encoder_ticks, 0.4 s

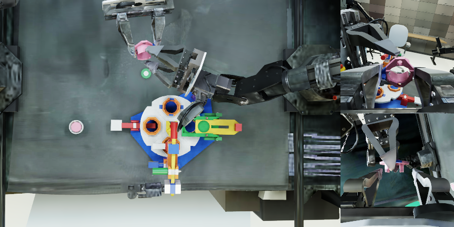R joints 11 3 44 -142 54 83, 17 9 225, 32 95 0, -28 9 -96, 58. L joints 31 34 -7 -80 108 109, 40 21 227, -99 -16 0, -16 97 16, 43. Camera -122 0 852, 3 -6 -100, 0 -100 6
2172,2081,2551,432,2667,2995,58,2403,2435,1972,1136,3275,3291,43

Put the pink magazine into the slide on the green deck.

2166,2084,2540,434,2663,2993,59,2403,2434,1973,1137,3275,3291,0
